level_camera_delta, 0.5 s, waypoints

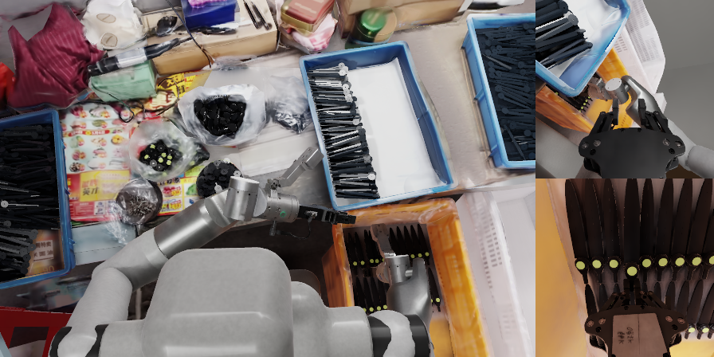R 332 1403 175, -2 99 15, 99 1 13, 6. L 178 982 239, 88 47 -1, 42 -80 -43, 27. Camera 1141, 1 95 32, 100 -1 0

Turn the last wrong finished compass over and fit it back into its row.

R500520500500500500494 L500500501500501500501
